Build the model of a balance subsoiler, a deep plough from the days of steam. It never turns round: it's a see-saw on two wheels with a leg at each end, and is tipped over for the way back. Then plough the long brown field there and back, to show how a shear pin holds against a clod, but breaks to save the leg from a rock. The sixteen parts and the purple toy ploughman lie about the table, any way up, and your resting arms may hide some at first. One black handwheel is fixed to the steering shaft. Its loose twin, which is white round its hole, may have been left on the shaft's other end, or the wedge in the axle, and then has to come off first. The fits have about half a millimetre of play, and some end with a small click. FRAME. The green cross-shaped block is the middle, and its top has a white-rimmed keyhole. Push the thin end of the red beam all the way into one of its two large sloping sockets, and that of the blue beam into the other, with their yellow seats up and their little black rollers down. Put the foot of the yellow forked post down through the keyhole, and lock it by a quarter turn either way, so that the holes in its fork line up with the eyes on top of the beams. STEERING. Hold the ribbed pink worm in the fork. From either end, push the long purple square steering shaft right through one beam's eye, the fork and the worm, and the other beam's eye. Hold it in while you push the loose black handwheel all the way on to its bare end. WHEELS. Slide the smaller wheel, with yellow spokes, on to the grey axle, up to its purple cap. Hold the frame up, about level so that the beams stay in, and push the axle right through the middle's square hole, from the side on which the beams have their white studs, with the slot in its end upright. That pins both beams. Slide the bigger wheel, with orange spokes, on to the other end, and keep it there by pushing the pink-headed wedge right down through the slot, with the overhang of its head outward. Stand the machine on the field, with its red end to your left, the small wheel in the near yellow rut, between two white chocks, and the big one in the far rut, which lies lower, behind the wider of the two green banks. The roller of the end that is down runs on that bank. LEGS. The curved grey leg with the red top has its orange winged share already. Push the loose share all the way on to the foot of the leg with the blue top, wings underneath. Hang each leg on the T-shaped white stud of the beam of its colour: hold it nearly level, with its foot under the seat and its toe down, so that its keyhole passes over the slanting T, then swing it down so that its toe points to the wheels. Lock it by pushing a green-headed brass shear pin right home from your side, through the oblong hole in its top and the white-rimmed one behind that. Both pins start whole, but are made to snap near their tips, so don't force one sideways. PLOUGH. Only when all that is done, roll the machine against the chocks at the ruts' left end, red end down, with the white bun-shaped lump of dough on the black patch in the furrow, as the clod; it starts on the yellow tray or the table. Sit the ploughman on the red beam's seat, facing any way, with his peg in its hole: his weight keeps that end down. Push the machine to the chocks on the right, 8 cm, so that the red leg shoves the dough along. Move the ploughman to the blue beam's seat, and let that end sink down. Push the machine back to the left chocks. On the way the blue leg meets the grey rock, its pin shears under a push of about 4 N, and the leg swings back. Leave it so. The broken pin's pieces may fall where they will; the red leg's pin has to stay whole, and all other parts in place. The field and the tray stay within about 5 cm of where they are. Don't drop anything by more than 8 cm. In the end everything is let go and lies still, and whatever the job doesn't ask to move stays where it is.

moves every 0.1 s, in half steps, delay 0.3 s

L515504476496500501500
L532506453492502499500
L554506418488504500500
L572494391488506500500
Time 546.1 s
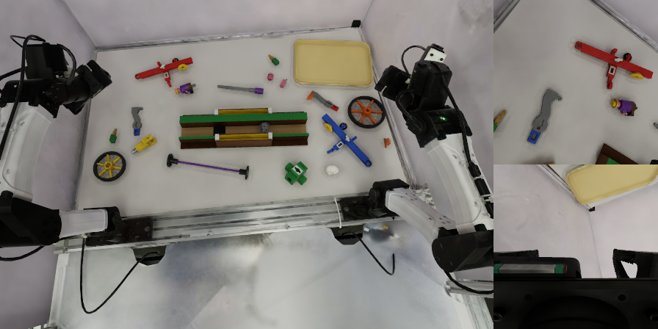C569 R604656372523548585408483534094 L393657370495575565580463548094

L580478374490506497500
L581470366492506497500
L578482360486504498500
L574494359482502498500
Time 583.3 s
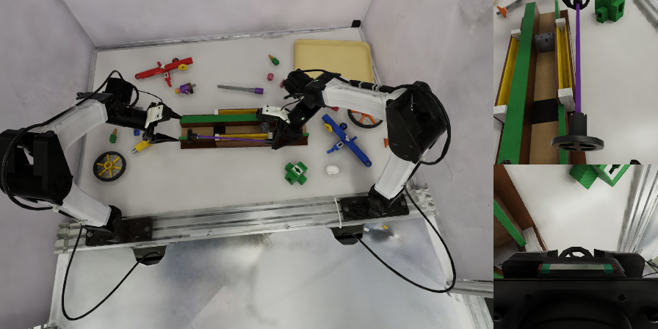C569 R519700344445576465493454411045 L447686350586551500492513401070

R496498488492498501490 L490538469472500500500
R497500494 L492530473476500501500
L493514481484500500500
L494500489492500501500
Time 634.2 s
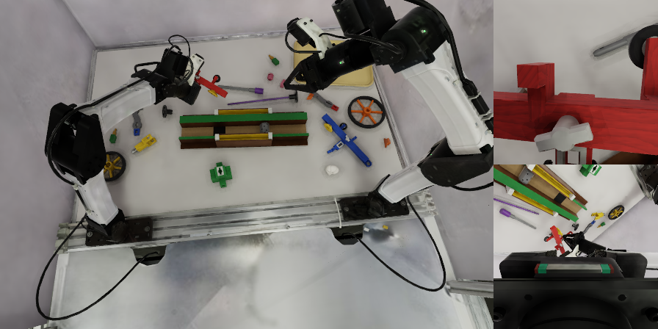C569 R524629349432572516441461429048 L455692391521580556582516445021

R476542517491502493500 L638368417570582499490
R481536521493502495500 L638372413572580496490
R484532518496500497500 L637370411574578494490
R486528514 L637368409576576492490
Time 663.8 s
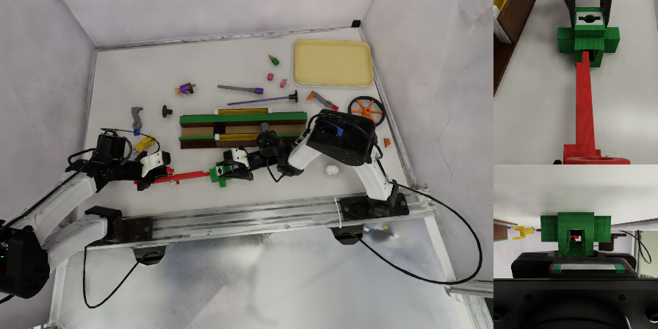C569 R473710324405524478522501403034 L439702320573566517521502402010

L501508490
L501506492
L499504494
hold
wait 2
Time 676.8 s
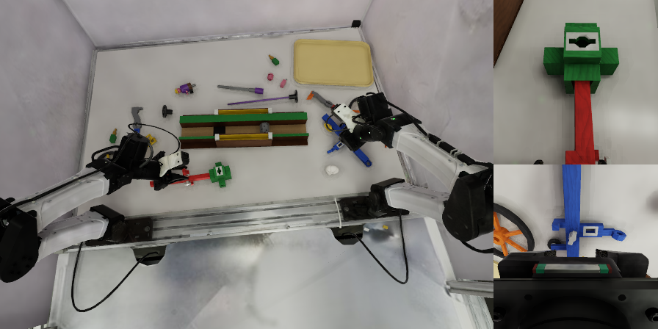C569 R581706355489591539424517437050 L450705320572568514520499402032

R495508505501500504500
R489518510499500506500
R490528513501500506500
R490532517
R489530522
R487524526505500505500
R485524526505498505500
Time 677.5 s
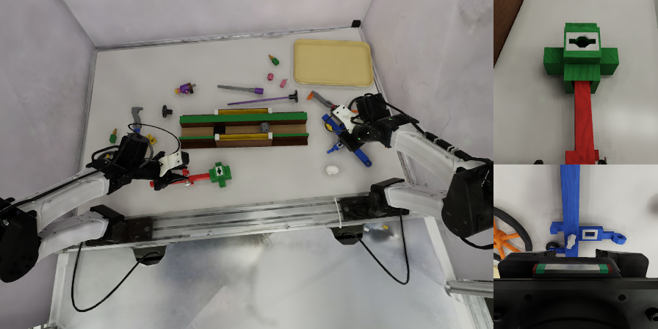C569 R581710355489592537424516437050 L451705320572568514520499402032

R485522524505498505500
R487516520505498505500
R486512518505498505500
R486512516505498505500
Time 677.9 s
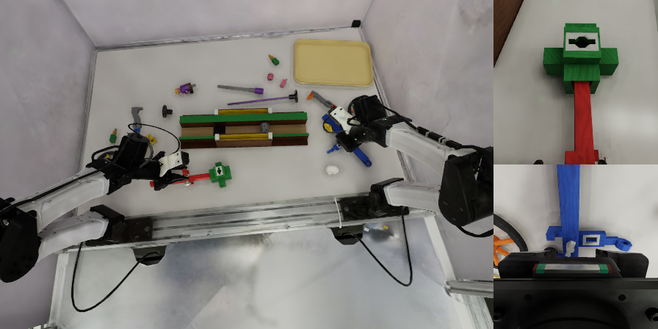C569 R581714356489592537424516437050 L451705320572568514520499402032

R488512514503498506500
R489510512503498506500
R491504511503500506500
R495502509504500503500
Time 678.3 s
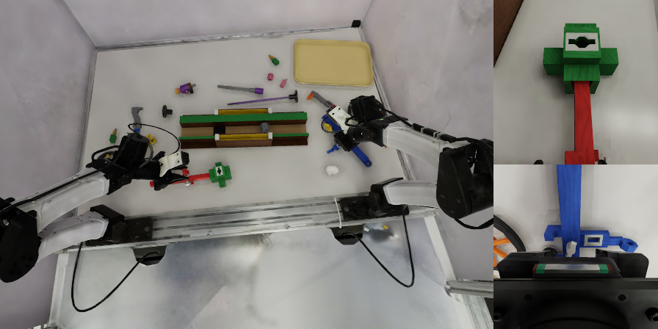C569 R580716358489592538424516438050 L451705320572568514520499402032

R501504506502500502500
R501506504502500500460
R499504506502500500460
R497502506502498502463
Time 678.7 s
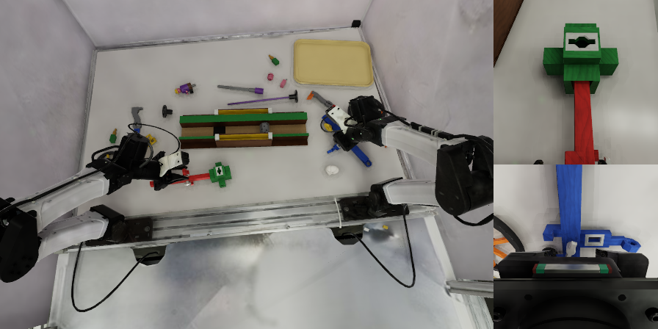C569 R580716359489592538424517438050 L451705320572568514520499402032

R496504503500498502481
R496504503500500502481
R496504503500498502481
R496504503
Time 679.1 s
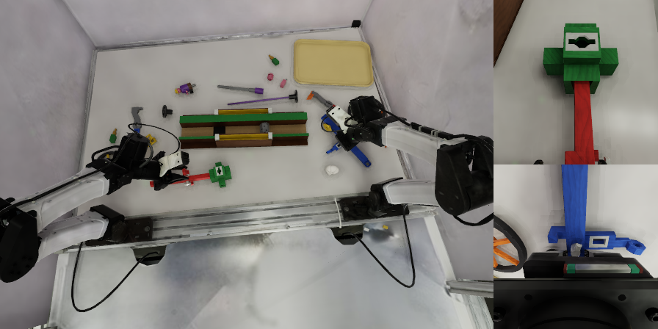C569 R580717359489591539423517438019 L451705320572568514520499402032

R496504503
R496504503
R496504503
R496502503
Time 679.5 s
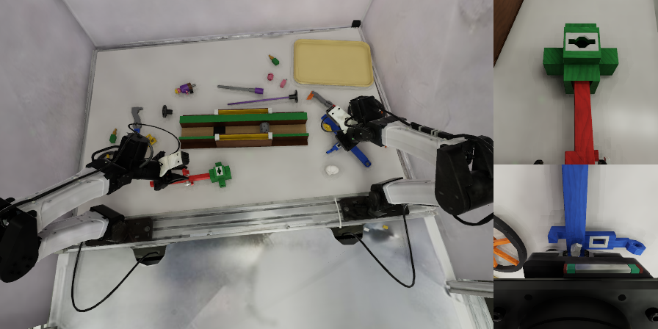C569 R580717359489592539423517438019 L451705320572568514520499402032

R496502503
R496504503
R496504503
R493472507504500501490 L497478504503502496500
R492442513506502501490 L493454509507504493500
R482416529511504505490 L471426510503496492500
R472390546517508510490 L447414509497490494500
R448388567525510519490 L430402519486472500506
R433398574528514525490 L427396528478460505506
R420408579528516531490 L464400561490458503508
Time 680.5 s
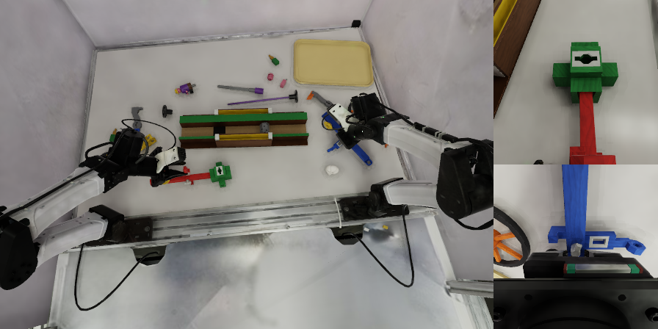C569 R580711361489591540423518438019 L449697323575564517521502402032

R411410589533518536490 L494412590504458503505
R402404596536518544490 L526428616518458500508
R396394599541520547490 L547434639527456494505
R390384597541518553490 L562416649538452483500
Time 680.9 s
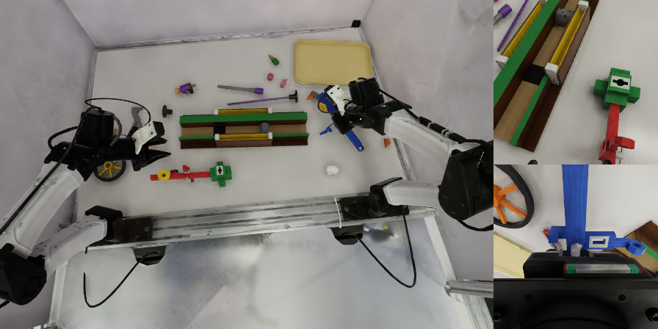C569 R571700370482585550420517443019 L442676332573561531537504407040

R385376594540518555490 L569394654547450472500
R382370586538516559490 L580372645551448459500
R382366580538514561490 L587356636551448447500
R380360569537512564490 L600358614550446433500
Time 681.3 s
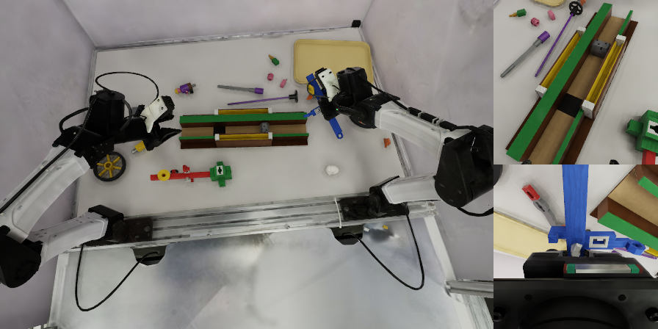C569 R558692381472574561414509450019 L451667347569556546549511413046

R379358563535510566490 L608362599546444419500
R378352553532508570490 L599386580537450418500
R377346547530506573490 L582400570530454419500
R379342534528504577490 L538414570522462437500
